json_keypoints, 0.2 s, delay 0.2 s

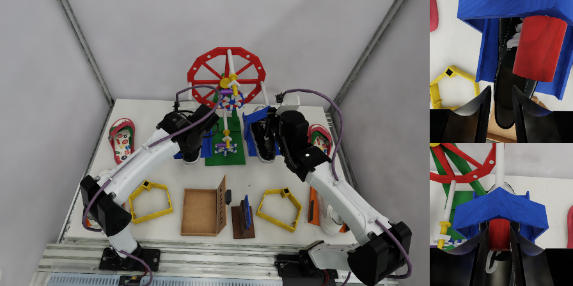R 407 -161 307, 96 8 -27, 9 -100 1, 26. L 330 132 248, 62 24 -75, 27 -96 -8, 24. Camera -127 33 931, 57 0 -82, 3 -100 3
{"right": {"points": [291.5, -171.3, 339.1, 404.6, -138.3, 306.6, 408.7, -184.2, 307.0]}, "left": {"points": [255.9, 103.5, 337.8, 335.7, 110.7, 245.9, 323.8, 152.6, 249.2]}}

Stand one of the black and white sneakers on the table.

{"right": {"points": [291.5, -171.1, 339.4, 405.8, -151.3, 307.0, 407.5, -171.2, 307.2]}, "left": {"points": [256.7, 111.2, 327.0, 336.5, 118.0, 235.1, 325.2, 159.3, 238.4]}}
